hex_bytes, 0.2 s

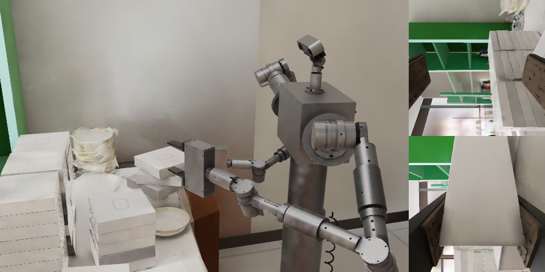R -61 791 1840, -99 1 12, 1 100 0, 41. L -95 546 1315, -68 0 73, 0 100 0, 78. Base. Camera 990, 0 34 94, 100 0 0

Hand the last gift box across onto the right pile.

7FB8337FF80A8027FEFFF80080080080080080000A800800800
